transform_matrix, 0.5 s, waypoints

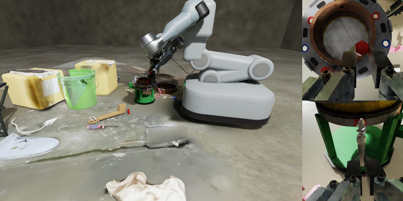R 391 -202 126, 6 89 -45, 100 -6 1, 8. L 340 -61 303, 42 -29 -86, -58 -82 -1, 15. Camera 43 1275 603, 20 -89 -40, -98 -22 0
right matrix: 0.020 0.998 0.060 0.391 0.451 -0.063 0.891 -0.202 0.892 0.009 -0.451 0.126; gripper: 0.008
left matrix: 0.700 -0.577 0.420 0.340 -0.500 -0.817 -0.288 -0.061 0.509 -0.009 -0.861 0.303; gripper: 0.015

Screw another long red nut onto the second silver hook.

right matrix: 0.022 0.998 0.064 0.392 0.444 -0.067 0.894 -0.200 0.896 0.009 -0.444 0.126; gripper: 0.000
left matrix: 0.783 -0.409 0.469 0.364 -0.355 -0.913 -0.203 -0.137 0.511 -0.008 -0.860 0.266; gripper: 0.000
